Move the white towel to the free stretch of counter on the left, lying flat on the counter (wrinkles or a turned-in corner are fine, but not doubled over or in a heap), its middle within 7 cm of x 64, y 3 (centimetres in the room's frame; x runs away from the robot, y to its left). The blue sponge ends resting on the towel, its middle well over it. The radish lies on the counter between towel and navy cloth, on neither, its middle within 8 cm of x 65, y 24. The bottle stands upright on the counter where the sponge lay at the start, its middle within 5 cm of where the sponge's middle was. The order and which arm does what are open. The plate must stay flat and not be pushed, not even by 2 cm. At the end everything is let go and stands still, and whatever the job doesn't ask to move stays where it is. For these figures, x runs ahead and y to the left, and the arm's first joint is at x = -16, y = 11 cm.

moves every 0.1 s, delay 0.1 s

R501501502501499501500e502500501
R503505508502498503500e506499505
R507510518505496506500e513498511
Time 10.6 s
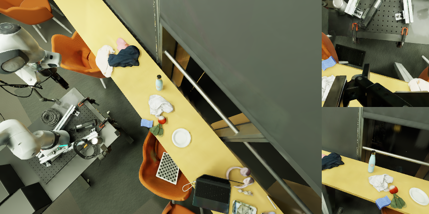C577 R362689327491598482420503560089e298619244

R512517530508493509500e522497519
R518523541511491512500e531496527
R525529551514489514500e540497536
R532536559517488515500e548500544
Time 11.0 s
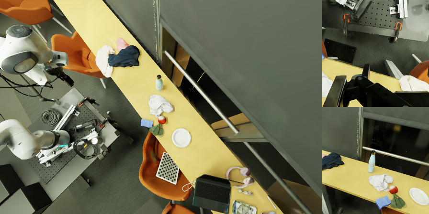C577 R365696336483598491416491553089e304619249

R540543564519488515500e554504551
R549551567520489514500e558509558
R558560567520490511500e561516563
R567570564520491507500e563523567
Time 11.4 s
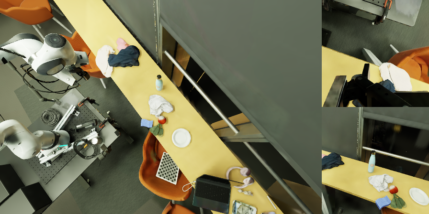C577 R377711353470595508414469540089e318620262

R576580559520492503500e562532569
R583589550519494499500e560540570
R589597538517494494500e557548570
R594604525513495489500e553556568
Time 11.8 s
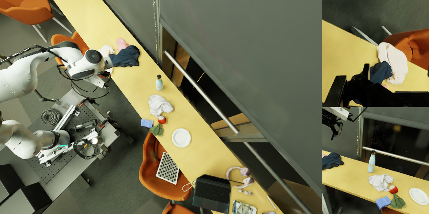C577 R399737366468591525412461529089e334629280

R569574517508496491500e537543549
R570576507506495488500e533548547
R574579499504495484500e530553545
R584589486503494479500e529562547
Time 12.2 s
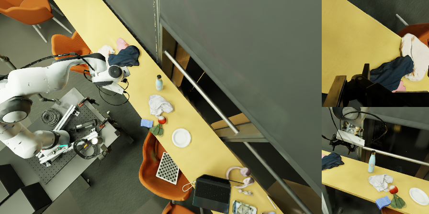C577 R420763367477592531408469524089e346643295

R587598471499492476500e528570547
R585599460495491475500e526575544
R580591454491489475500e522576539
R573579453489488475500e516574533
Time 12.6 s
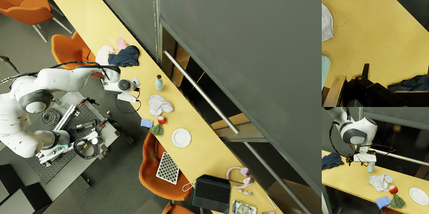C577 R443792353497596527402492519089e353660305

R566566454488488476500e512570528
R558554457488488478500e508563522
R550543462489488481500e505556517
R542532468490489484500e503548513
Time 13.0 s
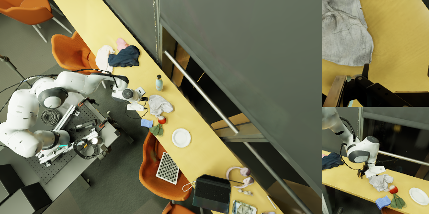C577 R458811337515598515401514508089e357677312

R534522477492491487500e502538509
R526513487494493490500e501527506
R518505496497495493500e500516504
R512500502499497496500
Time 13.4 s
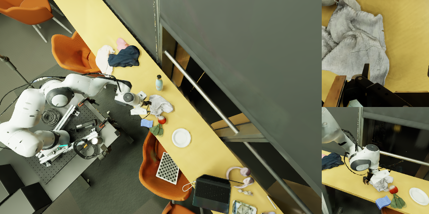C577 R465818329523597509403523500089e358686315

R509497504500498497500
R508496503501498498500
R507497503
R506498502
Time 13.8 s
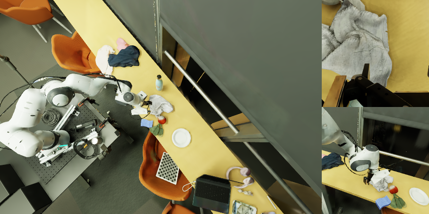C577 R466818330524597509403524499089e358688315

R505499501
R504500501
R502501500
hold
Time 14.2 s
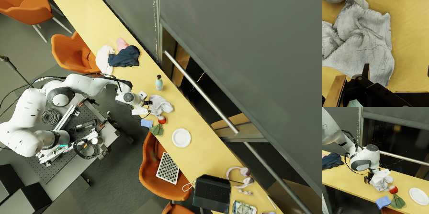C577 R467817330525596509403525498089e358688315

hold
hold
hold
hold
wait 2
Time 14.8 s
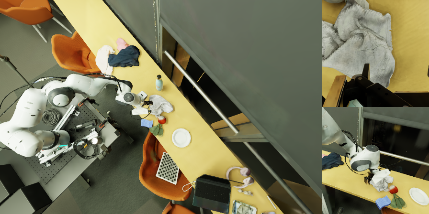C577 R467817330525596509403526498089e358688315

hold
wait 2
R500504505500500498464
R501509509500500497464
R503519516500500494468
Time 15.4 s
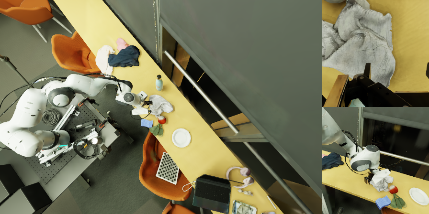C577 R467818331526596510404526498075e358690315

R505528522500499492479
R506532523500499491489
R507532522500499492500
R508527519500499493500
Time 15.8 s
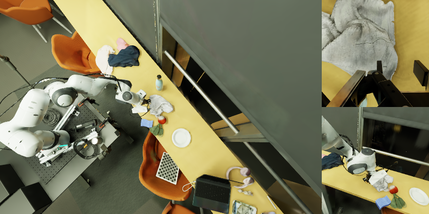C577 R468825337533594510406533497053e358696316

R508518513500500495500
R508514509500501496500
R507512506
R506512504
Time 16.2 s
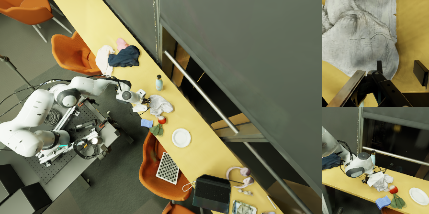C577 R469830339536593510407537495053e358703316

R505509502
R505509501
R504509502
R504509502
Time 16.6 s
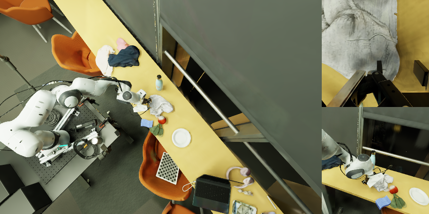C577 R470833340536593510407537495053e358706316

R504509503e506509495
R504510502e506509494
R503508502501501500460
R503505502501501500460
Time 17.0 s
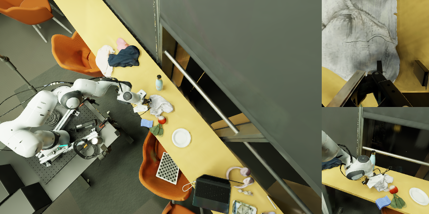C577 R470835340537592511407537496050e359708315

R502502502500501500460
R502501502500501500461
R500501502499500500472
R500502502499500500482
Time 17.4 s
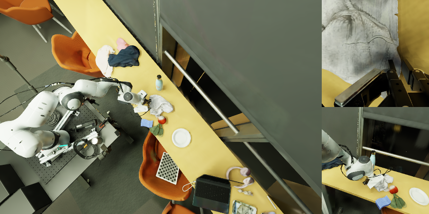C577 R471835340537592511407537497010e360708314

R500502501499501500491
R500502501500501500491
R500501500500501500491
hold
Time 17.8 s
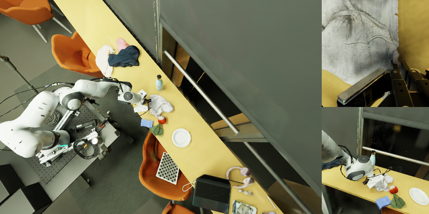C577 R471836340537592510407537497009e360708314

hold
hold
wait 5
R493492506
R486485512
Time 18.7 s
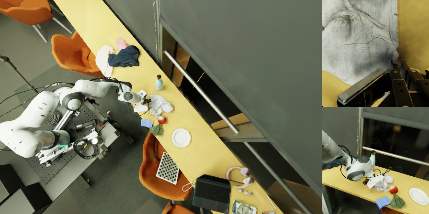C577 R471836340537592510407537497009e359708314

R476482522500503500491
R467481530500506500491
R461484533499509501491
R459487532498510501491
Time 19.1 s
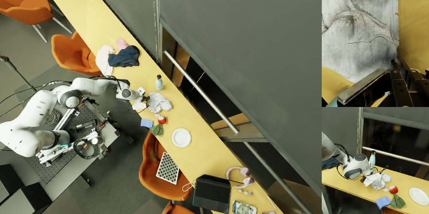C577 R466833349538592511407538502009e355707318

R460490530497512501491
R462492528497512501491
R467494528497512501491
R471496528497512501491
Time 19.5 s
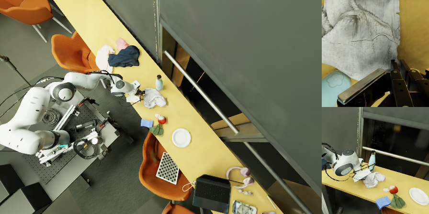C577 R455831362538592507408538512009e344707324

R475497530497512501491
R478498533498511500491
R482499535498510500491e483514505
R485501534498509500491e490514502
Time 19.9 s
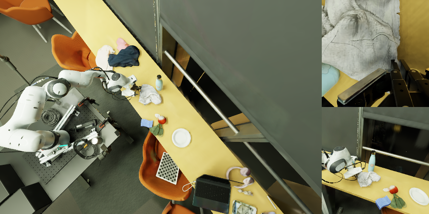C577 R447831373538592502410537521009e336710328

R489501527498507500491
R493502522499506500491
R495503518499504500491
R495504515498503500491
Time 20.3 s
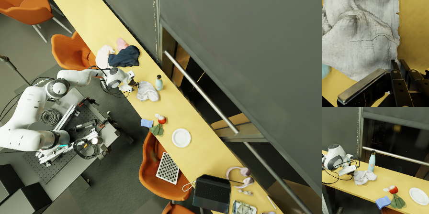C577 R443832381539592500411537527009e334713328

R495504513498503500491
R495503512498502500491e504505497
R495502510e506502498
R496500508
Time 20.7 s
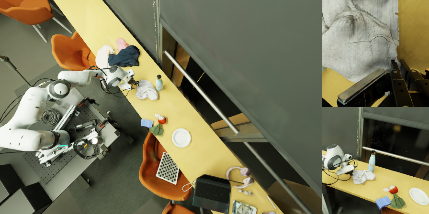C577 R442834385540592498412539528009e335716327

R497499508
R498499508
R497500509
R497501506499502502540
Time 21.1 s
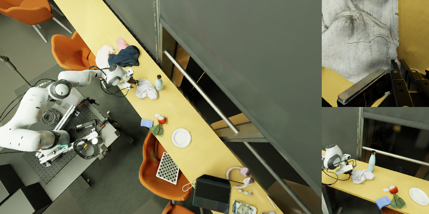C577 R441834387540592498412539528009e336717327

R497501504499501502540e506499498
R499500501499501502538e506498498
R499499500499501502528
R500498500499501502518
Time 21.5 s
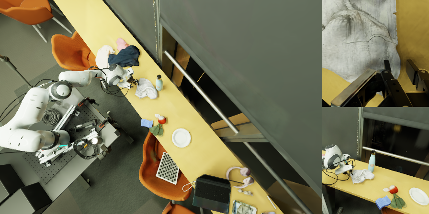C577 R441835388540592498412538529041e336717326

R499497500499501502508
R498498500
R498498500
R498498499
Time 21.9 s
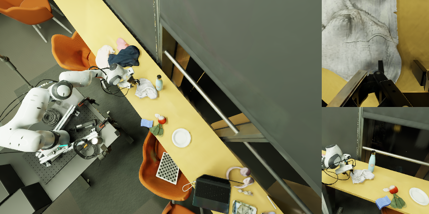C577 R441835388538592497412538529050e337717326

R499498499
R499498499
R500498499
hold
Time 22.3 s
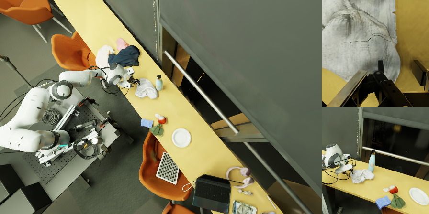C577 R440835388538593497412537529050e337717326

hold
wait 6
R498493498
R498485498
R496472496
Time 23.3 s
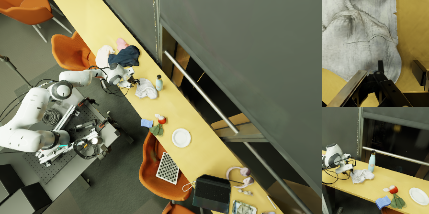C577 R441834388538593496412537530050e337715327

R494460494501500499500
R495455486501503499500
R495454478502505500500
R499461467504510500500e485450507
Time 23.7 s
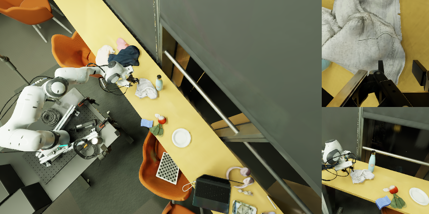C577 R441823386538592495413537533050e334706329

R502469459506513500500
R505481453507517499507
R506490451508519499507
R507495452509521499510
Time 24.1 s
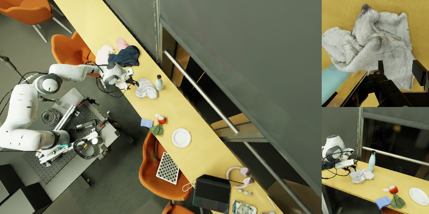C577 R443816373536593493419535547055e332696330

R508498454509521498500
R509498456510521498506
R511497457510522498500
R513496457510522498505
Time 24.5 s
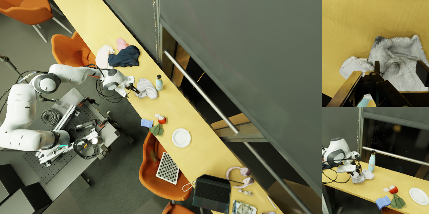C577 R444817358535593491431532565062e333692329

R515495457510522498500
R516495457510522498505
R516496457510522498500
R516496457510522497505
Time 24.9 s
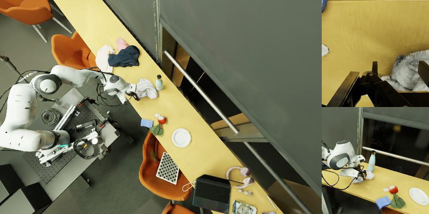C577 R448818344533594490447527580068e336690328

R516496458510522497500
R516496458510522497505
R517495457510522497500
R518495457510523497505
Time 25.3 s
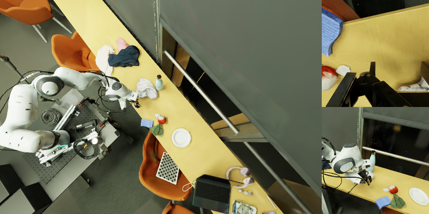C577 R451818330531595489466521592074e341688325

R518495456510523496500
R518495456509523496505
R518495456509523496500
R518495456509523496505
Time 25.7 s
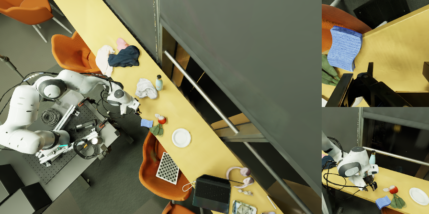C577 R454819316529595489487515598080e347686322

R518496456509522496500
R518496458508521497506
R517495462507519497500
R515495468507517497500
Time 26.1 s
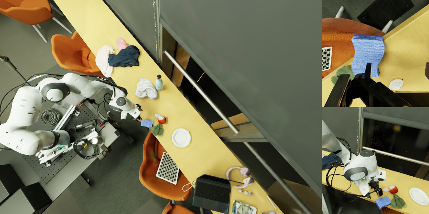C577 R458819303527596489508509599087e352686319

R511495481505512497500
R509496485505510497500e506499495
R508496488504509497500
R508496487504508498500
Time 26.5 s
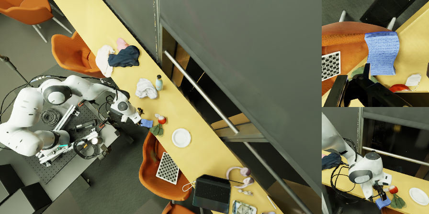C577 R459819298527596490518505598087e355685316

R509496486503507498500
R510496485503507498500
R510495485503507498500
R510495486503507498500
